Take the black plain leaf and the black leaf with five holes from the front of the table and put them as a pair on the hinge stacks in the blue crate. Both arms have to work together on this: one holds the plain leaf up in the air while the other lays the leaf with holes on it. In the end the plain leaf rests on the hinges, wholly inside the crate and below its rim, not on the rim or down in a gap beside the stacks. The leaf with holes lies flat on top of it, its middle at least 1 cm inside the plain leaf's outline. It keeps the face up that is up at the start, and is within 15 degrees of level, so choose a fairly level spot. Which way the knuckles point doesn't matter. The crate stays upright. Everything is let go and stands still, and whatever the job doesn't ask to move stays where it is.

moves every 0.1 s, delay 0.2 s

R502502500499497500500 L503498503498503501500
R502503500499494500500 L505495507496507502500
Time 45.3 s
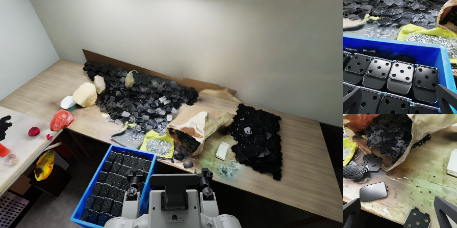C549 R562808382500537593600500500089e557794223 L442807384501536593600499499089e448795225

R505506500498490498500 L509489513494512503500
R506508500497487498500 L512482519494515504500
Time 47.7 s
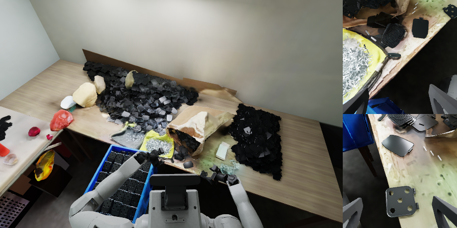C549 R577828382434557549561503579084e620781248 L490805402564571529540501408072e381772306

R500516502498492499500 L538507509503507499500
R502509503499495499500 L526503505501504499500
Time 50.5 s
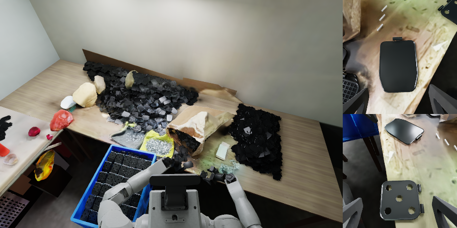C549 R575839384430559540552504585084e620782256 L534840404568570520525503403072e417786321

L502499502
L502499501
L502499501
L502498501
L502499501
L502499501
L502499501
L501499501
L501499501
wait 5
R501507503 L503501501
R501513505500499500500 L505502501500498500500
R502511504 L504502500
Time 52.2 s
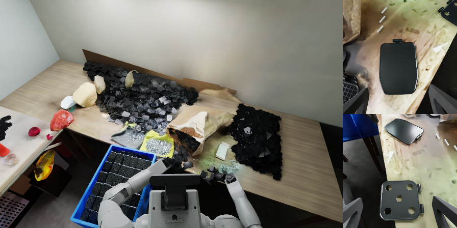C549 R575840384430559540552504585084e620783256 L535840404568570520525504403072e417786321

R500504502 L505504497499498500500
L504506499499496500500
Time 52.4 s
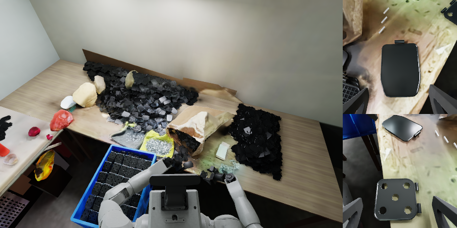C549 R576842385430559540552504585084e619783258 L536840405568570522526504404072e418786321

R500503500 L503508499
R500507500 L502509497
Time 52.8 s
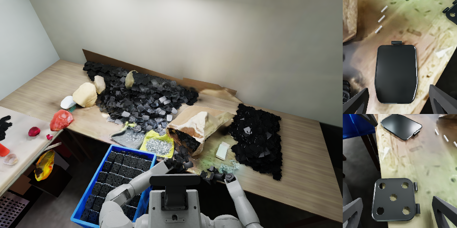C549 R576843385430559540552504585084e619783258 L537843404567570523529504404072e420788320

R500507500 L500507499
R500507500 L500506499
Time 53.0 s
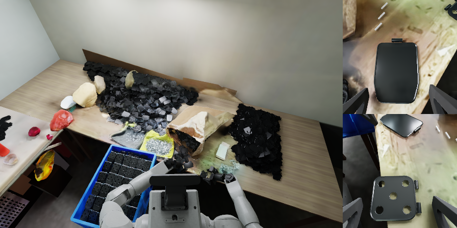C549 R576844385430559540552504585084e619784259 L537844404567570523529504404072e420788319

R499508499 L500505499
R499508498499500499460 L499505500500500500464
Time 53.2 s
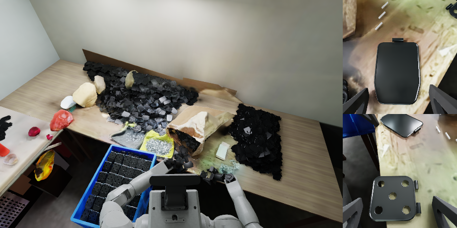C549 R576844386429558540551503586084e618784259 L537844404568570523529504404072e421788319

R500508497499500499460 L499504500500500500464
R498507494498499500468 L498504499500500501479
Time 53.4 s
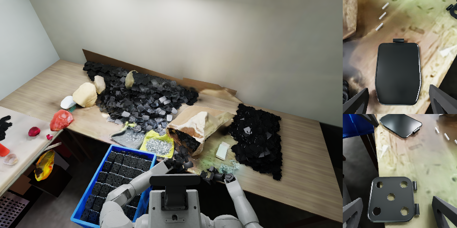C549 R576845386430558541552502586076e618784259 L537844405568569524529504404065e421788319

R499504496499500500478 L497505499499499501481
R499504496499500500478 L497505498499499501481
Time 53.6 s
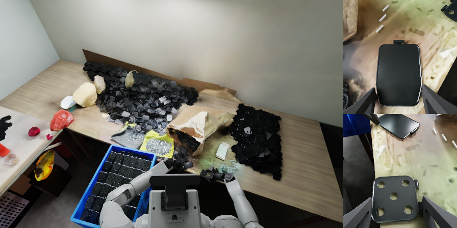C549 R576845387430558541552502586060e618784260 L538844405569569524529504404055e421788319

R499504496499500500478 L497505499499500502481
R499504496 L497505499
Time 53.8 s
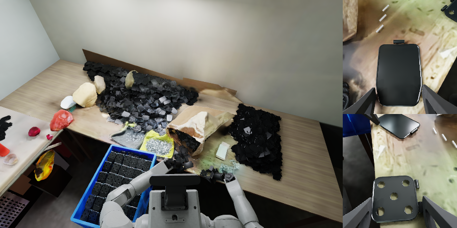C549 R576845387430558541552502586060e618784260 L538844405569569524529504404055e421788319

R499504496 L497505499
R499504496 L497505499
R499504497 L497505498
R500504497 L497504498
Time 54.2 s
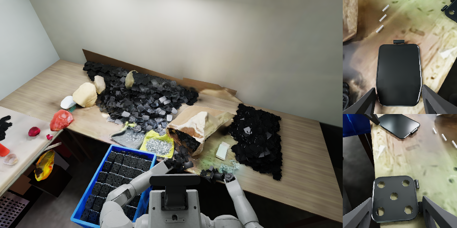C549 R576845387430558541552502586060e618784260 L538844405569569524529504404055e421788320

R500503497 L498504499
R500503497 L498504498
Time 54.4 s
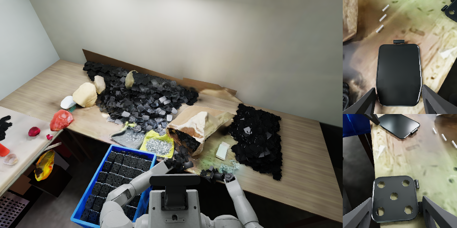C549 R576845387430558541552502586059e618784260 L538844405569569524529504404055e421788320

R499503497 L498504498
R500503497 L497504498
R500504497 L498504498
R499503497 L498504498
R500503497 L498504498
R500504497 L498504498
R499503497 L498504498
R499503497 L498504498
R500503497 L498503499
R499503497 L499503498
R499504497 L499504498
R500503497 L499504498
R500503497 L498503498
R500503497 L498504498
R500503497 L498504498
R500503497 L499503498
R500503498 L498503498
R499493498 L499494498
R500484498 L499484498
R499466503500497500490 L500465499500503500490
R501450513502494500490 L501449502501507498490
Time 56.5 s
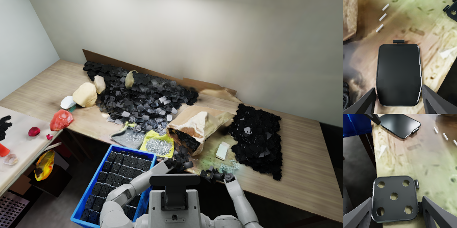C549 R575844386430559540552504586059e618784259 L538844404567570523530503405055e421788320

R503441526504489500490 L505439505502513497490
R503439536505486500490 L505436509503516498490
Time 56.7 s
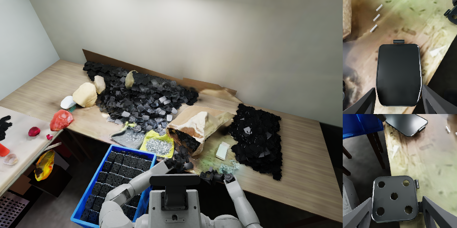C549 R573841382428560535548508587059e620782259 L538839401567572519526502403055e419787321

R504455532506491500490 L502457511503510499490
R503460529505491500490 L503459509503511498490
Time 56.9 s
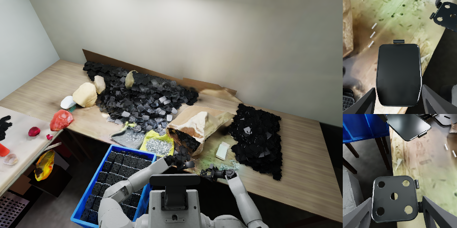C549 R573832385425560528540508592059e624780263 L539829401569571512516501401055e417783326

R501473517503493500490 L504476499501509498490
R499467522503491500490 L504467500501511499490
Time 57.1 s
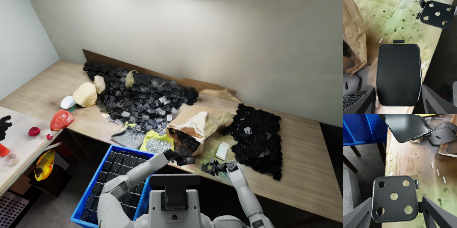C549 R574823391423559524533505594059e626778271 L539819404571570508509503400055e415778332

R501467522504492500490 L503472504501508498490
R501459529505491500490 L502478509502503498490
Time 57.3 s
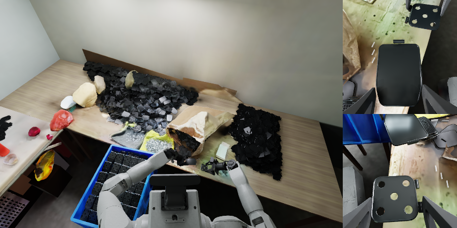C549 R573822391421559517527507596059e627777274 L540817401571571502501501400055e415776334

R500456528505489500490 L501490506e502501500
R499456529505489500490 L502495499
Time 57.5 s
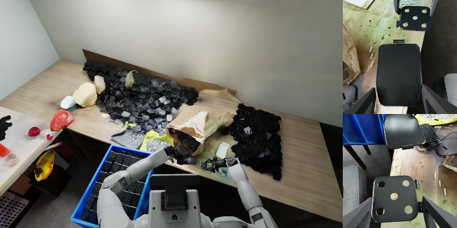C549 R572817393420559512520507598059e628776280 L540812402571571499496502400055e415773337

R486465526505493501490 L502498496
R477475521504496501490 L503497497
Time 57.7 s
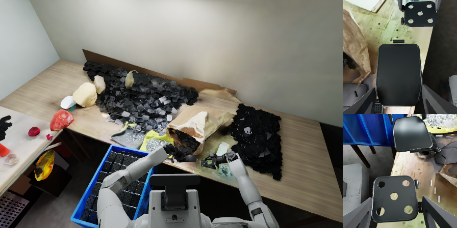C549 R572811397419559505511507599059e628775286 L539810405571570501498504400055e415773337

R473483514503497501490 L503496499
R482489508503498501490 L503495499
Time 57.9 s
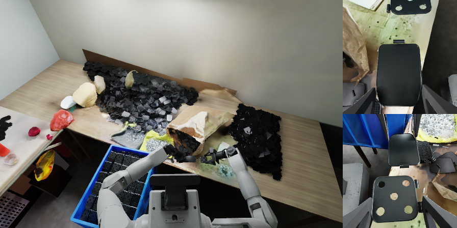C549 R569805401419559503507504600059e628774292 L539811404571570501498503400055e415773337

R487489508503500501490e502496507 L503495499
R488491508503501500490e503495506 L503495499
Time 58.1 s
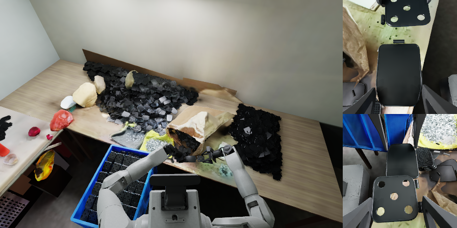C549 R564805402419559501504505600059e626775294 L539811404571570501498503400055e415773337

R489490508 L502496499
R490487509504500501490 L502497499
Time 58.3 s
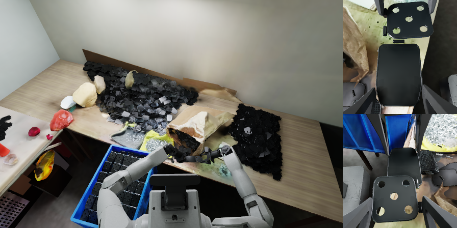C549 R561806401419559500504506600059e625775295 L539811404571570501498503400055e415773337

R491489508503500501490 L501498500
R492491507
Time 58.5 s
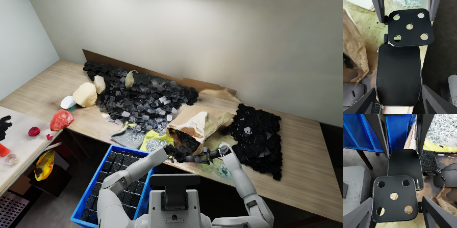C549 R559806401419559500504506600059e625775295 L539811404571570501498503400055e415773337

R492491507503501500490
R492490508504501500490
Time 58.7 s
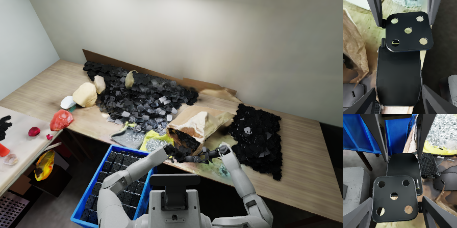C549 R557806401419559500504506600059e625775296 L539811404571570501497503400055e415773337

R492490508503500501490
R495491507
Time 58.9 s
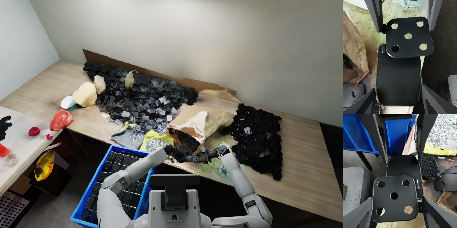C549 R556806402419559501505505600059e624776296 L539811404571570500497503400055e415773337

R498489508503500501490
R501490507503501500490
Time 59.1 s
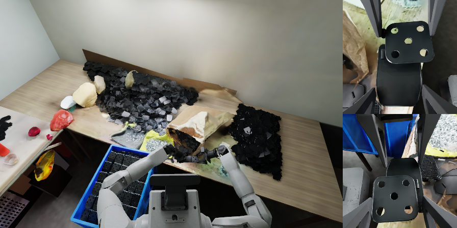C549 R554806402419559500504505600059e624776296 L539810404571570500497503400055e415773337

R501490507503501500490
R501490507
